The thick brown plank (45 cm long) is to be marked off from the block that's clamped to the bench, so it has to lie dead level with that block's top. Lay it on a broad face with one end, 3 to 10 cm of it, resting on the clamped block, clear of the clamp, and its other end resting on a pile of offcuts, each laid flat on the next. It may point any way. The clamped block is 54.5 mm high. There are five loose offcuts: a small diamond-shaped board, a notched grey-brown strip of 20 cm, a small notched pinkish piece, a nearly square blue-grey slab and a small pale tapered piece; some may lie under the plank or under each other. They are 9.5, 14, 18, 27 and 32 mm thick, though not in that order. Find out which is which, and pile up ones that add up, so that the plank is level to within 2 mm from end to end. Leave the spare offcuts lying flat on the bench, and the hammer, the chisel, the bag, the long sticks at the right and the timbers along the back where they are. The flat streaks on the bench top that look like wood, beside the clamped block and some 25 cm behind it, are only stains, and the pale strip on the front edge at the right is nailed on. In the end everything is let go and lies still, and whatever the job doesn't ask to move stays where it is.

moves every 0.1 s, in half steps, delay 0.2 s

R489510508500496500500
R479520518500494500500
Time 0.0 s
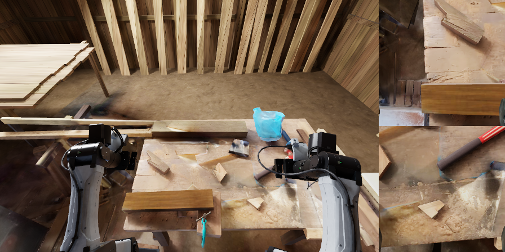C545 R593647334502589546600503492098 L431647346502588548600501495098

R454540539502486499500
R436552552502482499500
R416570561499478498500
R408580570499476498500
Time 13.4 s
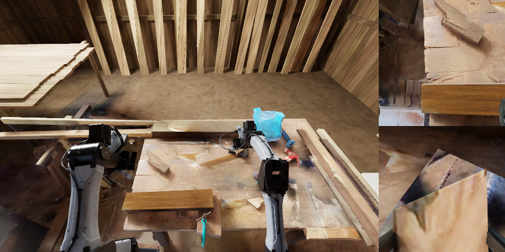C545 R577714417494589546599500513067 L431647346502588548600501495098

R509532496
R500500500500500500500
R500500500
hold
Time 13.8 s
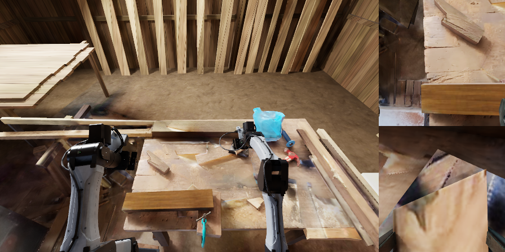C545 R577716417494588547599500513067 L431647346502588548600501495098

hold
R501500502500500500522
R501500502500500500522
R501500502500500500513
hold
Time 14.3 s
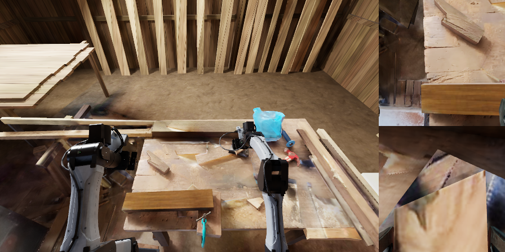C545 R577716417494588547599500513081 L431647346502588548600501495098

hold
hold
hold
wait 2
R500506497
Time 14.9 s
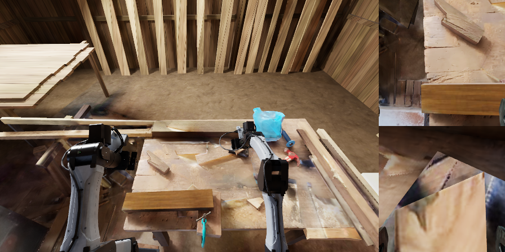C545 R577715418494588547599500513088 L431647346502588548600501495098

R500506497
R502506496
R500506497
R500506497
R500506497
R500506497
R500506497
R500506497
R500506497
R500506497
R500506497
R500506497
R500506497
R500506497
R500506497
R500504497
R500504497
R500504497
R500504497
R500504497
R500504497
R501486494 L510508497502510499500
R501470494 L518516494503520500500
R500442493 L539536486506540498500
R500410500507500500500 L556544479510558497500
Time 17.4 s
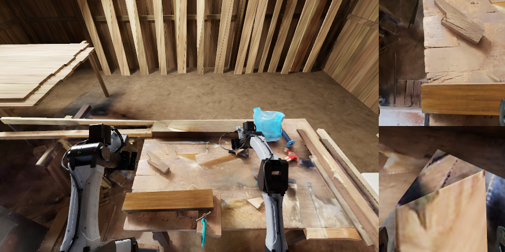C545 R577715417494588547599500513088 L431647346502588548600501495098

R495396484512498499500 L578556471514580495500
R491384467513496498500 L592564467517596493500
R481374427512494499494 L601572466516606488500
R472368401514490499494 L606572465518610487500
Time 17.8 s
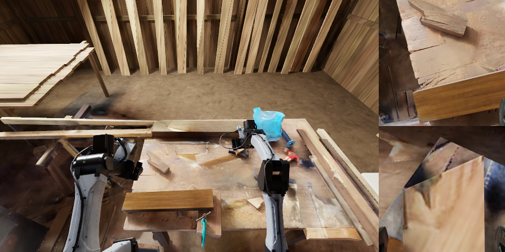C545 R577711413494591541599501513088 L438657343516586548595501468098

R467374383514488499492 L608570465518612484500
R456380376513486498495 L609566462519612481500
R450394381512484499494 L604562466517608480500
R451404385510484500500 L598562468515602477500
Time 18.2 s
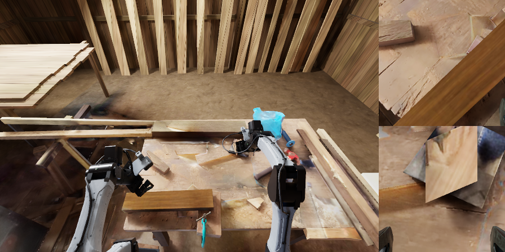C545 R576696395493591542599500515079 L452671338543583535566498425098

R459420394507486500495 L585564470513590478500
R464430400506486501500 L574564473512578479500
R468440419506488501500 L556566479511558482500
R471448430506488501500 L541566482508544484500
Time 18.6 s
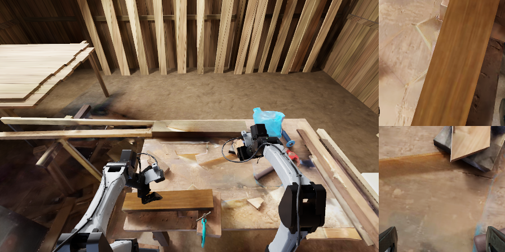C545 R571685379492590543598500520073 L464681334560579513527496404098

R474460447506490501500 L528560484505528486500
R478468457506492501500 L521556487502518489500
R482476471506492501500 L515542487500510490500
R485482479504494502500 L513532488499506491500
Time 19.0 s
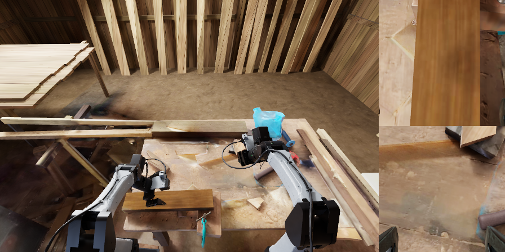C545 R568678368490590544597499523072 L470693332566575500501499400098

R485484483504494502500 L512516489497504492500
R485484483503494500500 L510508490497504492500
R487484485503494500500 L510504490497504492500
R487484485506494501500 L510502490497502492500
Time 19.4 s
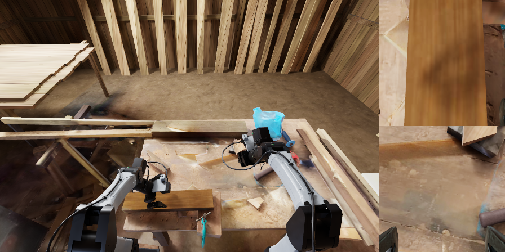C545 R568677366490589544597499524072 L471699332566575499498500400098

R486482488506494501500 L510502490497502492500
R486482488506494501500 L510502490497502492500
R487480489506494501500 L511500492497502492500
R487480489506494501500 L511502492497502492500
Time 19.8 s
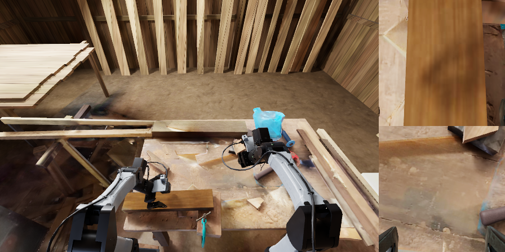C545 R568677366490590543597499524072 L471699332566575499498500400098

R487480489506494501500 L511502492497502492500
R487480489506494501500 L511500492497502492500
R487480489506494501500 L510502490497502492500
R489482491506496501500 L510502490497502492500
R492490493 L510502490497502492500
R495500494 L510500493497502492500
R498506497 L510500493497502492500
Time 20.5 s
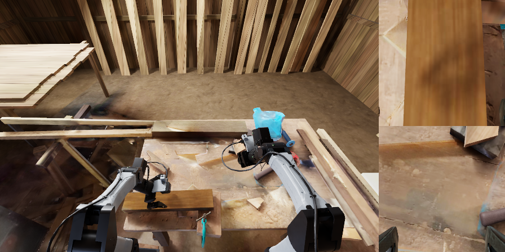C545 R567675365489589545597499525072 L471699332566575499498500400098

R496504498 L508500494498502494500
R496502498 L508500494
R496502498 L507502492
L507502492
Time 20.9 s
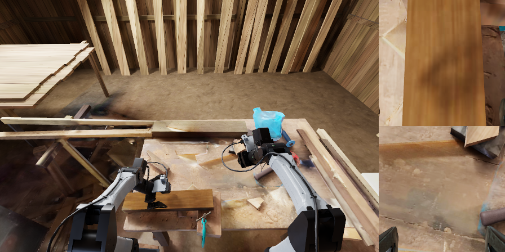C545 R566675365489589545597499526072 L471699331567574498498500400098

L506500495
L506500495
L506500495
L506500495
L506500495
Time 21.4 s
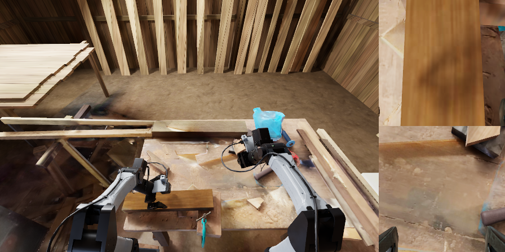C545 R566675364489589545597499526072 L471699331567574498498500400098

L506500495
L505500496
L503500498
hold
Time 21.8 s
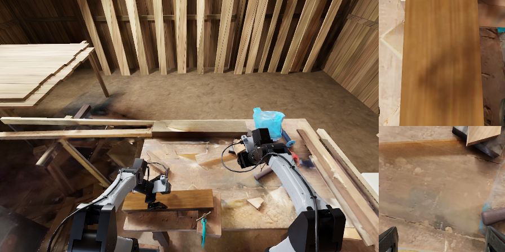C545 R566675364489589545597499526072 L472699331568573498497499400098

hold
hold
L500506497
L499512498
L498512497
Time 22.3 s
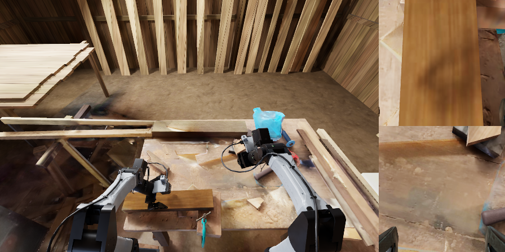C545 R566675364489589545597499526072 L472699331569573498497499400098

L498514497
L498514497
L498514497
L496514498
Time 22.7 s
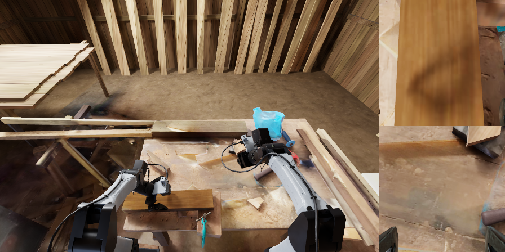C545 R566675364489589545597499526072 L472701330569573497497500400098

L497516500
L498512501
L498512501
L498514501
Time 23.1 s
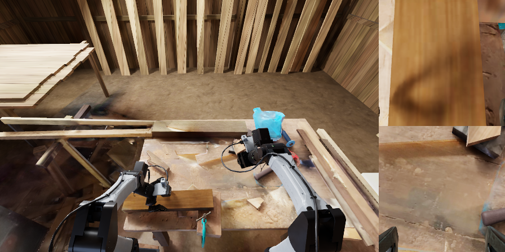C545 R566675364489589545597499526072 L472704330569573497496500400098

L497514500
L497514500
L498514501
L497514500
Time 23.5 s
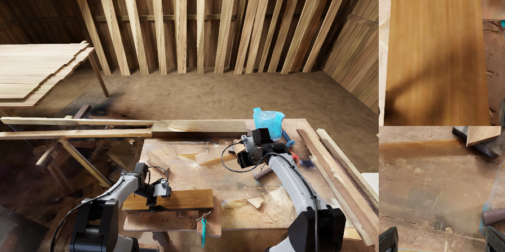C545 R566675364489589545597499526072 L472706330569573497496500400098

L497514500
L497514500
L498512501
L498514501
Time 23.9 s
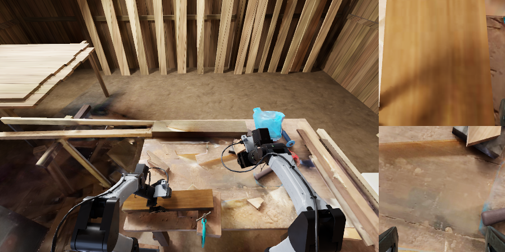C545 R566675364489589545597499526072 L472708330569573497496500400098

L498516501
L497514500
L497514500
L498514501
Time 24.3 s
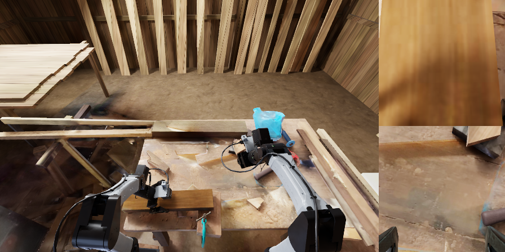C545 R566675364489589545597499526072 L472711330569573497496500400098

L497512500
L497508500
hold
L498502501500498500460
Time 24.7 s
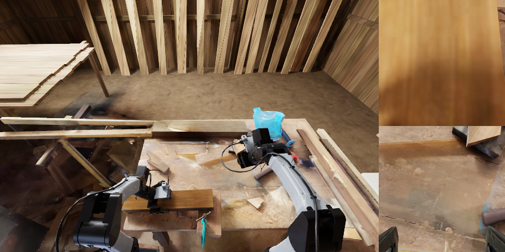C545 R566675364489589545597499526072 L472713330569573497496500400098

L498500501500498500460
L499500498498498501460
L497500500498498501460
L497500500498498501460
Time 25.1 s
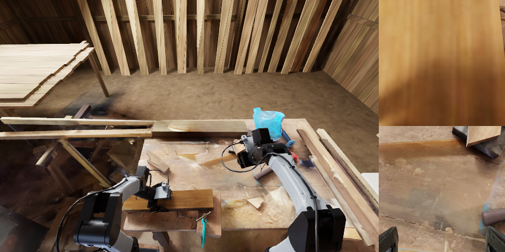C545 R566675364489589545597499526072 L472713330569573497496500400085

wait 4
L502480503500500497490
L506460508504500495490
L508434514508500494490
L511406525511498495490
L514382549520494497490
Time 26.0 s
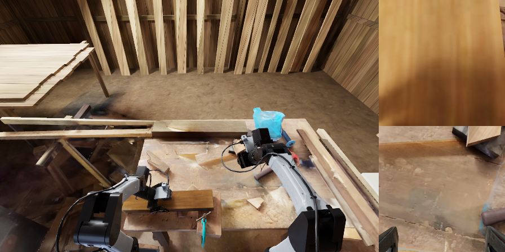C545 R566675364489589545597499526072 L472713329568573496496497400085

L521362576529488499490
L523370602528476497490
L519388615521466495490
L514414621512458493490
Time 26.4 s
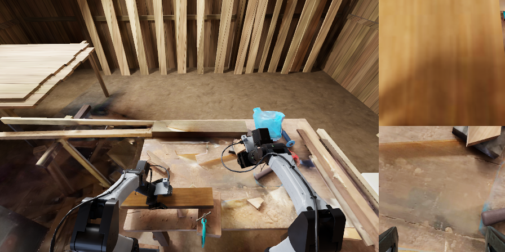C545 R566675364489589545597499526072 L471706331563578496497497400085

L512428632510454490490
L510436636509452489490
L509432635508450487490
L510426636509452486490
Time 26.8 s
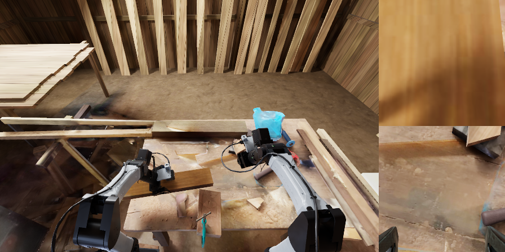C545 R566675364489589545597499526072 L471700349558581512516503401085

L512420638512452486490
L512416632515456487490
L513414622517458485490
L511418606517464485490
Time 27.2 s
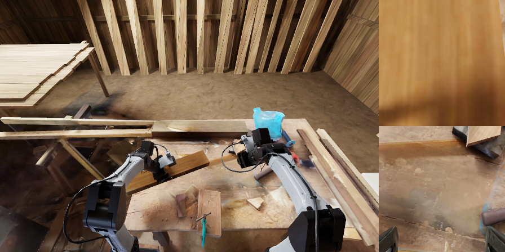C545 R566675364489589545597499526072 L470700366552582524539502408085

L510418595516470488490
L508420578517476490490
L509420570520482490490
L510416557522488489490
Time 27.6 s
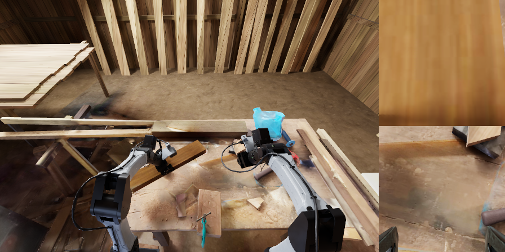C545 R566675364489589545597499526072 L470701377547583530554500416085

L513412552522494489490
L514408549525496489490
L514406547526498488490
L515408544525498489490
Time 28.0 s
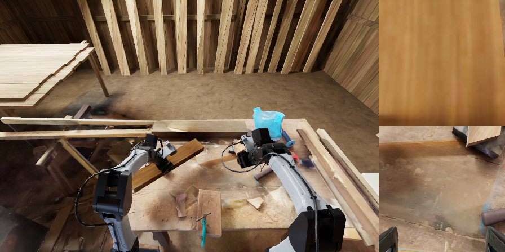C545 R566675364489589545597499526072 L470703379545584531559498419085

L514410542525498489490
L514410542525498489490
L514410542525498489490
R484504495 L514410542525500489490
R469506491 L514410542526500491490
R435514478498504501500 L514410542526500491490
R414518471500510500500 L514410542526500491490
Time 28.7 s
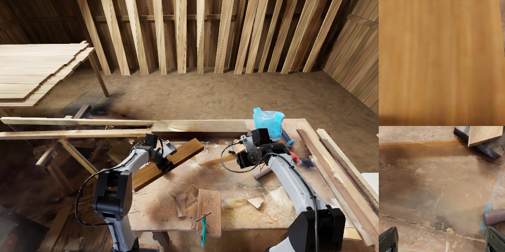C545 R564675364488589545596499527072 L470702380545584531559498420085

R391524463499516498500 L514410542525500489490
R383526459499520498500 L514410542525500489490
R380528461499524498495 L513416538525500489490
R381532463498528497495 L512424531520500490490
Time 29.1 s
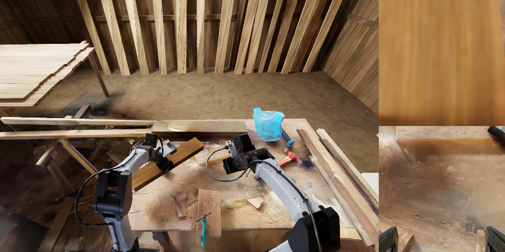C545 R545679358486589544595500530072 L470701381545583533559499420085

R382542467495530496500 L512426531520500490490
R378542473498530497500 L512426531520500490490
R380528479502530499500 L511426529520500490490
R380520479503530498500 L512426531520500490490
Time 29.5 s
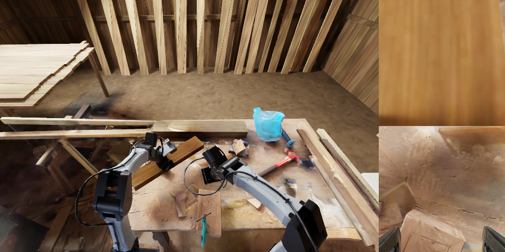C545 R524683350488590542596501527067 L470701381545583533559500420085

R397528481503528498500 L512426531520500490490
R410538482504526499500 L512426531520500490490
R434546481503522498500 L512426531520500490490
R446550480503518498500 L512426531520500490490
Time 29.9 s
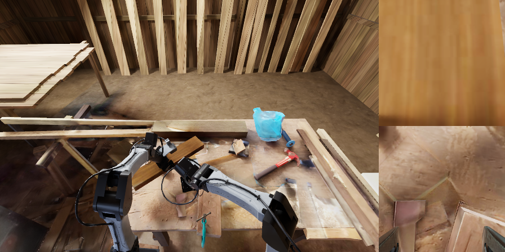C545 R500690342491591541598501519067 L470701381545583533559500420085

R456556480506514498500 L512430526519500491490
R460560480506512498500 L509444516514500492490
R476568478504510495500 L505458506511500495490
R491576477501510492500 L502466503509500496490
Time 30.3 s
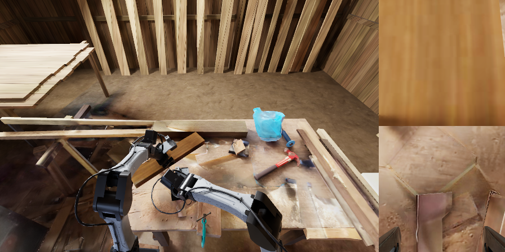C545 R489697336492590542599502514067 L471696385547580537560502420085

R499568486503508490500 L502466503510500497490
R503554490503506490500 L501468502509500499490
R507536500503506490500 L500468500509500499490
R511528505503506490500 L500468500509500499490
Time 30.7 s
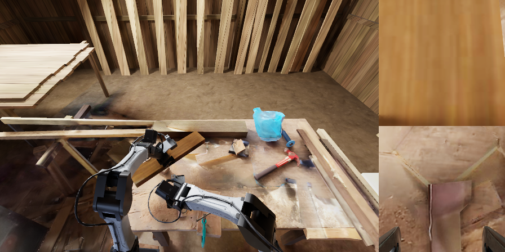C545 R485705331492590542599503513067 L471695385548580538560502420085

R510524507503504490500 L500468500509500499490
R510524507503504490500 L500468500509500499490
R510524507503504490500 L500468500509500499490
R510524507503504490500 L500472500507500500490
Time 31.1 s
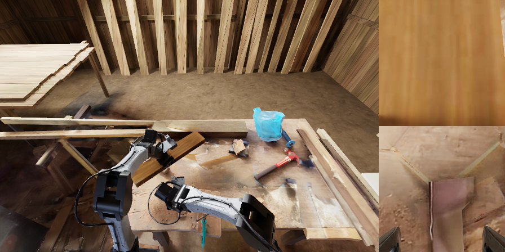C545 R485706330492590543599503512067 L471695385548579538560502420085

R510524507503502490500 L502484499
R510524507503502490500
R509524506503502490500
R509522506503502490500 L500504500
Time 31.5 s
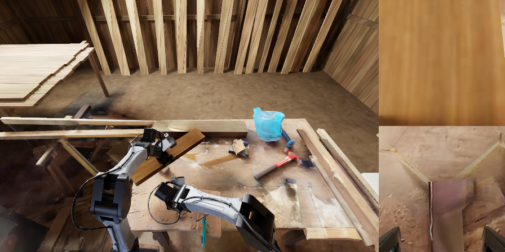C545 R485706330492590543599503511067 L471691385548578541560505420085

R509522506503502490500 L500504500
R510522507503502490500
R510522507503502490500 L498504501
R510522507503502490500
R510522507503502490500
R510522507503502490500
R509520506501502492500
R505512504
R504504502
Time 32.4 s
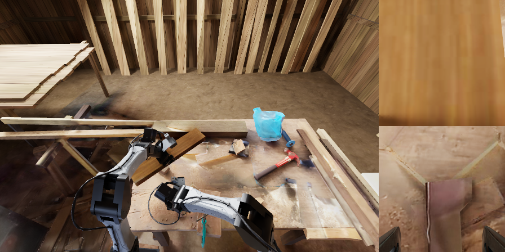C545 R485708331494590543599501511067 L471691385548578541560505420085

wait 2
R501506502
R502512499
R502512499
R502516499
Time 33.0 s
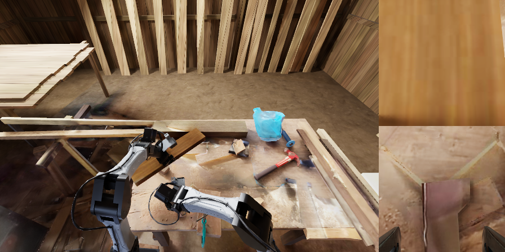C545 R486709331496590544599500511067 L471691385548578541560505420085

R499518498500498500500
R500514497
R502516496
R499518496
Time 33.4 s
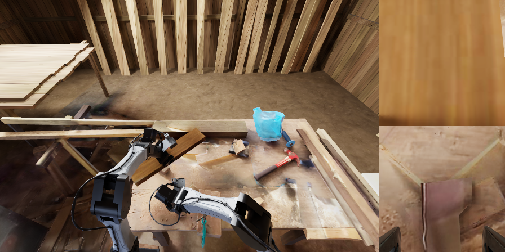C545 R486711331495590544599500511067 L471691385548578541560505420085

R498514497
R499516496
R499516496
R499514496
